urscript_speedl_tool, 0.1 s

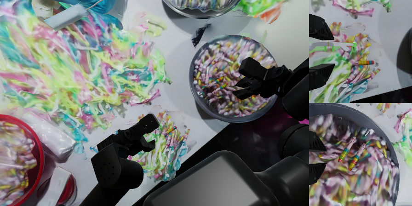R 312 976 222, -29 95 7, 41 7 91, 23. L -27 991 53, 27 95 16, 53 -1 -85, 50. Camera 1090, 0 98 17, 100 0 0

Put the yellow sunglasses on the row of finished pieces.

speedl(in_tool([-0.004, -0.002, 0.007, 0.00, 0.00, 0.00]), a=5) # right
rq_move(208) # right
speedl(in_tool([-0.106, 0.097, -0.206, -0.03, -0.01, -0.08]), a=5) # left
rq_move(136) # left
